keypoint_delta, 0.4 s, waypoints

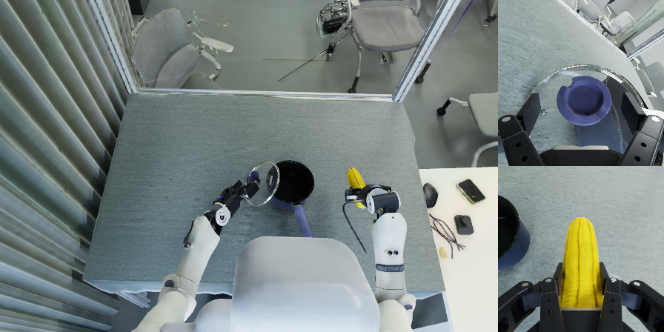R 352 1061 499, -2 81 58, 99 -6 12, 46. L -2 1129 566, 51 31 80, 71 -68 -19, 85. Camera 1227, 0 88 48, 100 0 0

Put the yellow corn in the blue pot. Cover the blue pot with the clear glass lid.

R501500500546498505456504494 L513510510474527506531472492
